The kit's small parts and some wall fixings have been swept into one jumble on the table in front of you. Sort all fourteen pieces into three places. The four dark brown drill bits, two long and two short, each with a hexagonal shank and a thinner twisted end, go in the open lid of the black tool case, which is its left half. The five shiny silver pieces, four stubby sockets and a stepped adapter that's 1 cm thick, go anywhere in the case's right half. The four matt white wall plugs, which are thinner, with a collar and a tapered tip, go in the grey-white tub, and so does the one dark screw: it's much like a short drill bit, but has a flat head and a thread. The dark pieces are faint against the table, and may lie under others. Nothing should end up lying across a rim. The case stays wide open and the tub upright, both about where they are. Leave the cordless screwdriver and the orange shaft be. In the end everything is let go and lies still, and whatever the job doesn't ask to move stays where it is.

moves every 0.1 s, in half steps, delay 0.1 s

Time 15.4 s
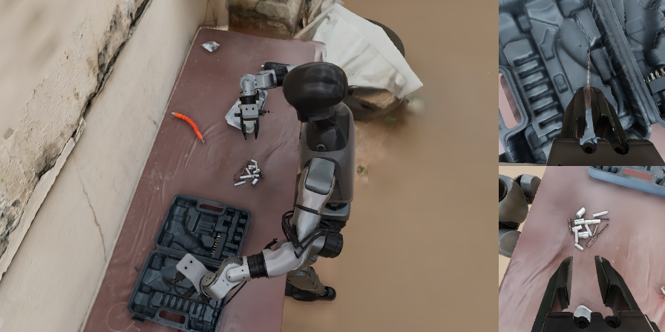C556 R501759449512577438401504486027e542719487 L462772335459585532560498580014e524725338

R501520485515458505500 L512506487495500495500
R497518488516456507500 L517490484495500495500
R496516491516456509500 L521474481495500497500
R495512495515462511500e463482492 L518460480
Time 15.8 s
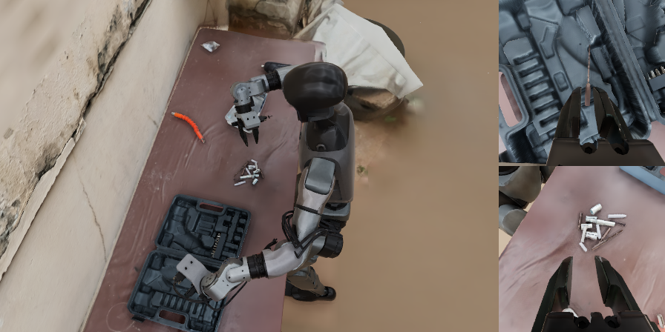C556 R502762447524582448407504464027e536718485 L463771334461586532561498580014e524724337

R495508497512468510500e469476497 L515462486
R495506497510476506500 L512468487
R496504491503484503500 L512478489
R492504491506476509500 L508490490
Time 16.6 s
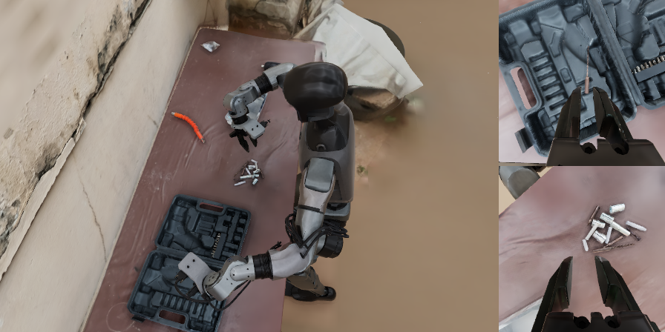C556 R503766446532589469426504433027e527715482 L465764333460586532561499579014e527721335

R490504492508460517500 L506502490
R489504494510458518500 L507502492
R489500494505470515500e478476491 L505502495
R489498494502484510500e481472496 L503502497
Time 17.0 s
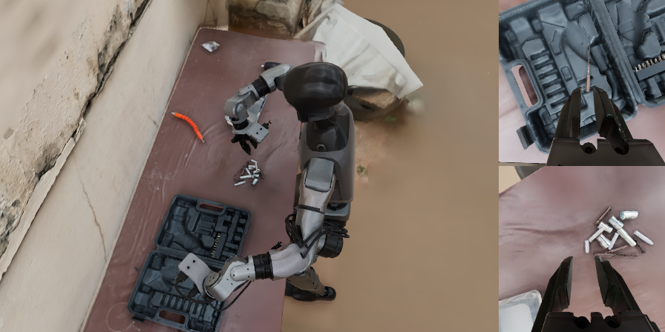C556 R503768445531593482444503417027e525714480 L466764332461587531560499580014e527720334

R493498497
R496498493
R490492494
R489490494
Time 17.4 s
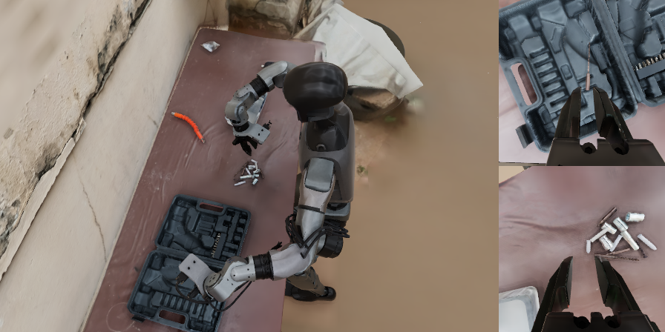C556 R503769445532593484446503416027e523712480 L466764332461587531560499580014e527720334

R487490495
R487490495
R489490496
R493494495
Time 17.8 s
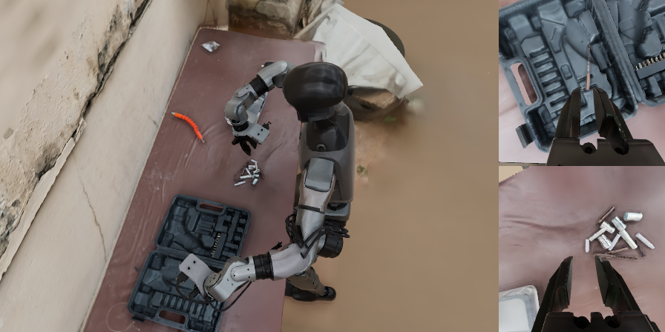C556 R503769445531594483446502416027e523711480 L466764332461587531560499580014e527720334

R495496497
R496498499
hold
hold
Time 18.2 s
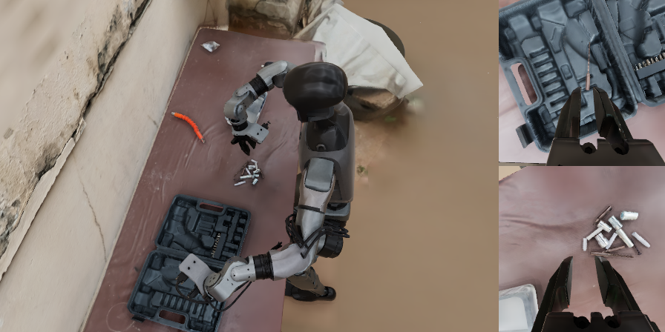C556 R502768444530594482446501416027e523711480 L466764332461587531560499580014e527720334

hold
hold
R503504497500500500489
R505510495500500500489
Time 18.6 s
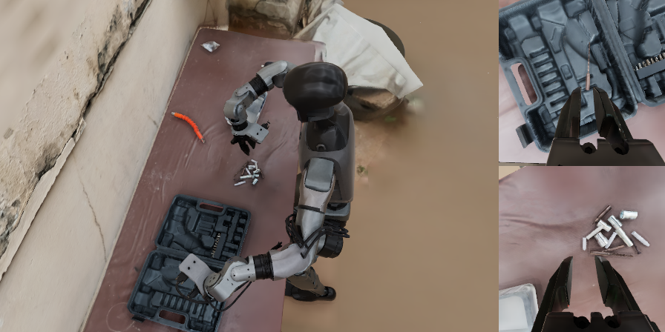C556 R502768444530594482445501416022e523711480 L466764332461587531560499580014e527720334

R509514492500500500494
R509516494e493492497
R509514496e493488497
R514516499
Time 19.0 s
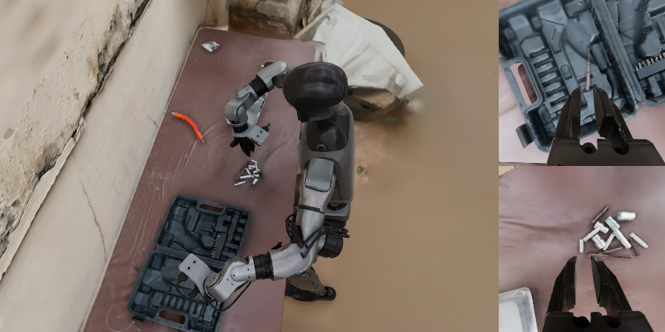C556 R502769443528594481445500416017e522711479 L466764332461587531560499580014e527720334

R516520497
R512518497
R512520497
R510520500
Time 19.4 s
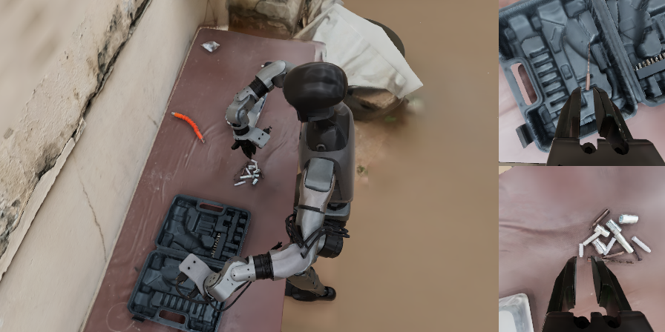C556 R503772442529594481445500417017e522711479 L466764332461587531560499580014e527720334

R508520500
R508520500e492500493
R507522503e492500493
R507522505
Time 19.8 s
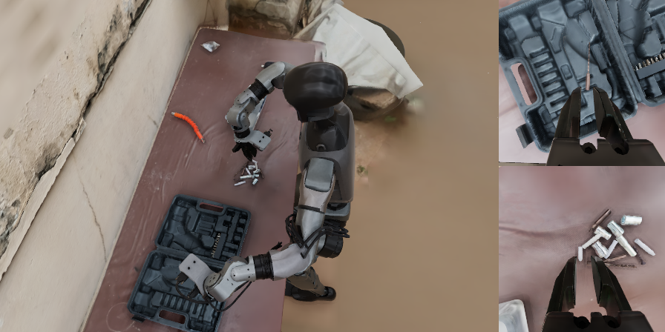C556 R503774441529594481445500416017e522712478 L466764332461587531560499580014e527720334

R507520505
R505516505
R505516505
R505514505
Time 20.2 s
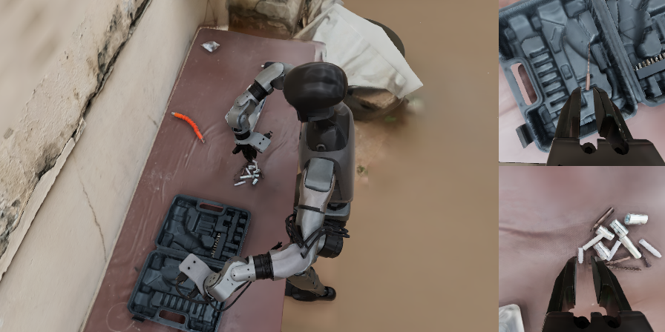C556 R504776441529594481445500417017e521712478 L466764332461587531560499580014e527720334

R507514505
R507514505
R507516505
R507516505
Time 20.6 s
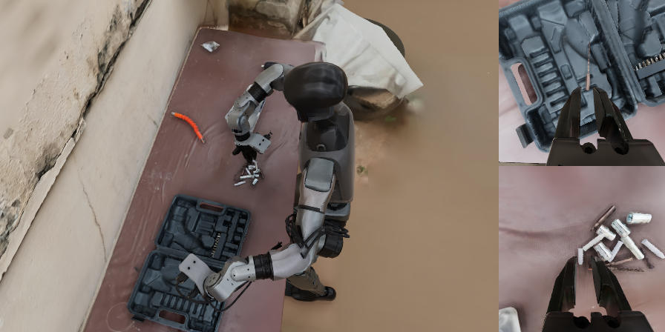C556 R504778441529594481445500417017e521713477 L466764332461587531560499580014e527720334

R507514505
R507514505
R505514505
R500500500500500500500
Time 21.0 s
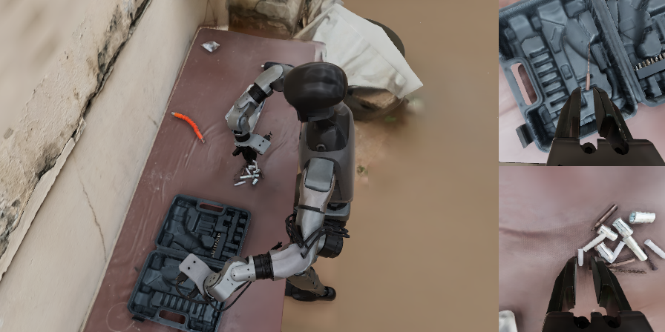C556 R504779441529594481445500416017e521713477 L466764332461587531560499580014e527720334

R500500500
R502500502
R502500502
R505500505502498500500
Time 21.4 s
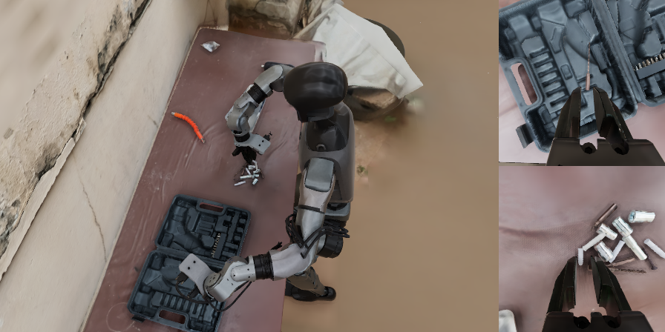C556 R503779441529594481445500417016e521713477 L466764332461587531560499580014e527720334

R510502506503498497500
R510502506503498497484
R510502506503498497484
R507502505502498498495
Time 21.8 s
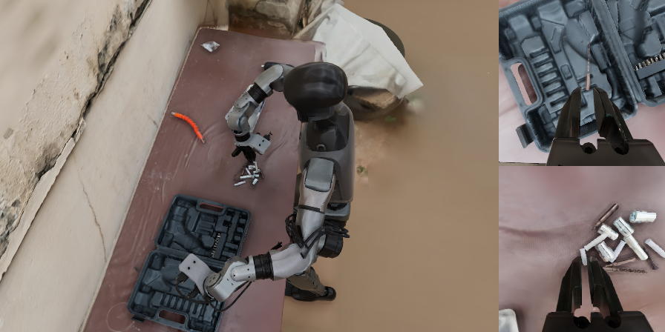C556 R504779441529594481445500416006e521713477 L466764332461587531560499580014e527720334

R507502505502498498495
R507502505502500500495
R505496505
R504490501
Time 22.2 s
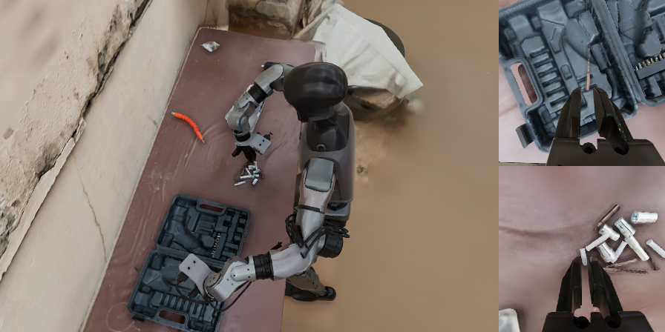C556 R504778442529594482445501416006e521713477 L466764332461587531560499580014e527720334

R500474502
R497460503
R487444507
R479438509
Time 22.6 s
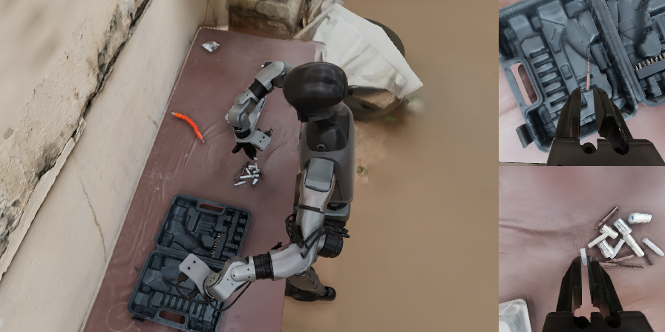C556 R504774443529594483445502416006e521710479 L466764332461587531560499580014e527720334

R485456505
R494480501
R498494500
R496496501
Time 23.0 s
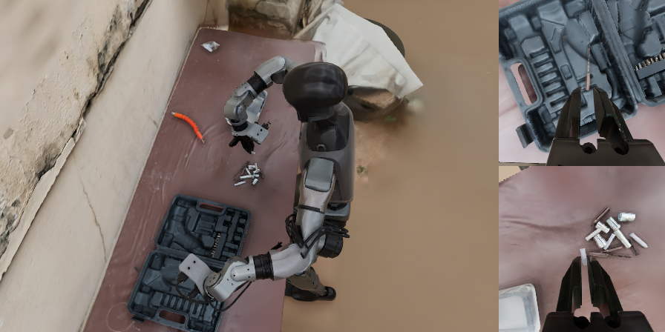C556 R502767444530594483446502416006e521707479 L466764332461587531560499580014e527720334

R496498501
R496498501
hold
hold
hold
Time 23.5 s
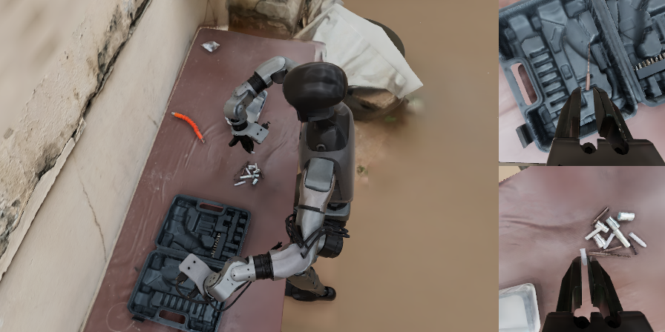C556 R502767444530594482446501416006e521707480 L466764332461587531560499580014e527720334

R496498519502506502495
R494496538502514502495
R491494561503522503495 L505500515500504500500
R491494572503524505495 L513500532500508500500
R492494565503520505495 L512500538500510500500
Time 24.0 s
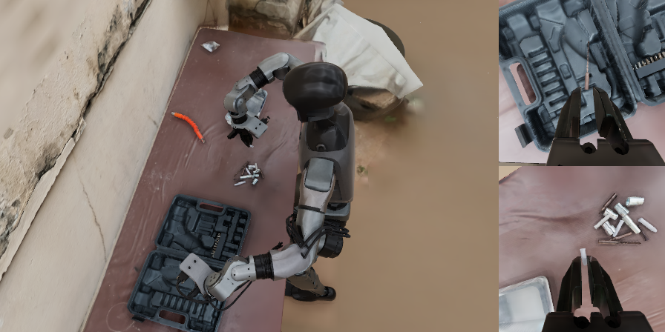C556 R500766451526595482438502421006e524705482 L467764333462587530561499579014e528720334

R492494565503520503495 L516498556502514502500
R490494570503522503495 L523500567502516502500
R489494574503522503495 L526500572502518502500
R490496576503522503495 L522498573502518502500
